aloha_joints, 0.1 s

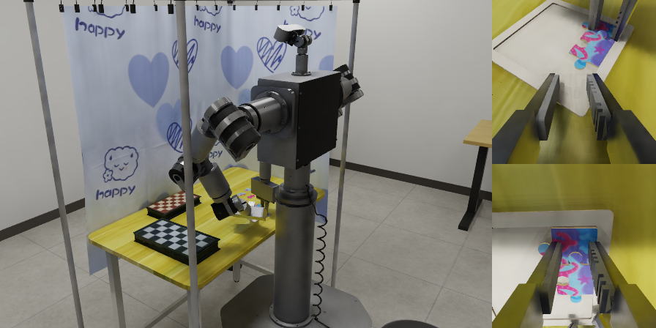R joints 143 -97 -23 81 54 -70 26, 220 -111 15, 0 0 -100, -97 24 0, 19. L joints -130 -102 -109 -54 52 41 -146, 227 -34 18, 26 -75 -61, -94 -33 0, 20. Camera -761 1381 901, 55 -76 -34, -81 -59 0
[-2.262, -1.773, -1.894, -0.945, 0.901, 0.723, -2.554, 0.25, 2.500, -1.697, -0.397, 1.414, 0.948, -1.230, 0.456, 0.24]

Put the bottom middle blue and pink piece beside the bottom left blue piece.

[-2.262, -1.774, -1.891, -0.949, 0.882, 0.719, -2.542, 0.26, 2.500, -1.698, -0.397, 1.412, 0.949, -1.230, 0.455, 0.22]
